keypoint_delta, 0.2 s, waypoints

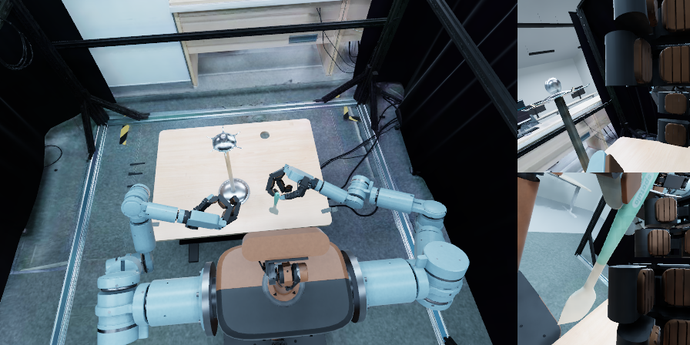R 40 932 442, -52 47 -72, 77 -11 -63, 13, tips -69 -80 101, -72 -107 109, -45 -106 100, -14 -82 62, 5 -92 53. L -140 910 427, 16 -2 99, 99 -1 -16, 50, tips -74 75 107, -80 135 114, -57 147 113, -12 83 61, 8 92 53. Camera 1238, -2 87 50, 100 2 0

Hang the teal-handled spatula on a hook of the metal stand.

R500500500504499497497500503t499500501i500500500m500500500r500500500l500500500 L529528502508499494519501500t500499501i500500500m500500500r500500500l500500500
